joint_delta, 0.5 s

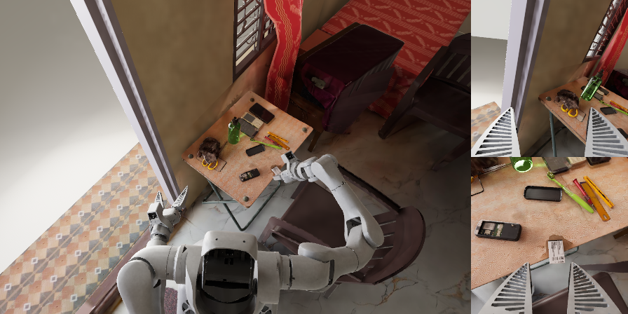R joints -20 -57 -30 -112 76 -79 -13, 530 -220 59, 36 21 -91, 55 -84 2, 67. L joints 125 -17 -9 -164 -16 23 -12, 340 266 195, 93 1 -37, 13 -95 29, 119. Camera -123 -3 1322, 50 1 -86, 7 -100 3

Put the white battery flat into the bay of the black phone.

R643509346583443513601495
